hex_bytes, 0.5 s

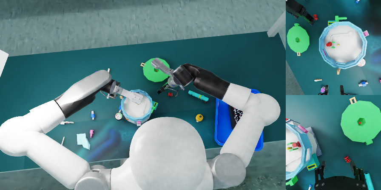R 102 1101 469, -25 95 20, 71 4 70, 69. L -146 1018 412, 8 96 25, -36 26 -89, 32. Camera 1260, -1 93 36, 100 1 0

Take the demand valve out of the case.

8008008008008008000009A479581E8A2787C6C8BB
